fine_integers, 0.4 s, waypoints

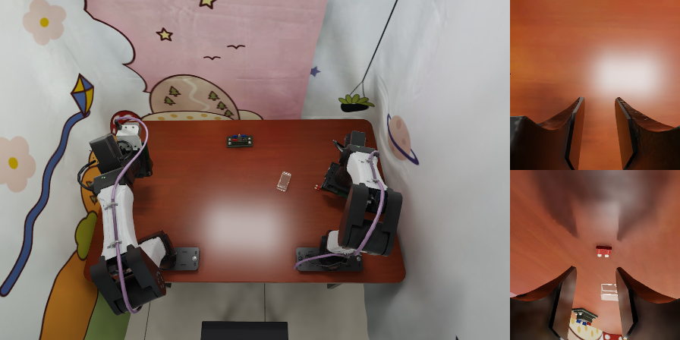R 243 -262 48, 9 2 -100, -90 44 -7, 43. L 267 320 149, 76 0 -65, 0 -100 1, 33. Camera -179 -43 970, 46 2 -89, 1 -100 -2
24267,-26183,4775,-16173,25882,-484,4279,26680,32033,14864,28490,44,13097,3259

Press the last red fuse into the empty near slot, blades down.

23486,-25897,3316,-15278,26228,1192,4308,26685,32051,14845,28489,49,13087,3248
